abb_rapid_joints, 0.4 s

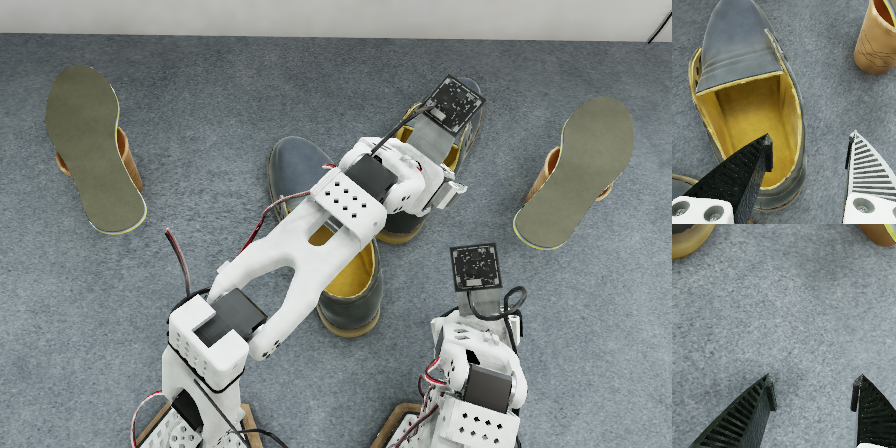R joints 10 -104 88 69 -64, 132 -166 55, 58 -20 -79, 5 -96 28, 40. L joints 36 21 -24 50 -88, 247 -110 127, 51 -46 -72, -66 -75 0, 39. Camera -6 2 549, 42 -3 -91, 2 -100 4
T_ROB_R: MoveAbsJ [10.3,-104.2,88.4,68.5,-64.0], vmax, fine, tool0;
T_ROB_R: g_MoveTo 39.6;
T_ROB_L: MoveAbsJ [36.0,21.4,-23.9,50.2,-87.8], vmax, fine, tool0;
T_ROB_L: g_MoveTo 39.0;

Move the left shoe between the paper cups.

T_ROB_R: g_MoveTo 38.3;
T_ROB_L: MoveAbsJ [36.0,29.2,-25.6,44.7,-88.2], vmax, fine, tool0;
T_ROB_L: g_MoveTo 38.5;
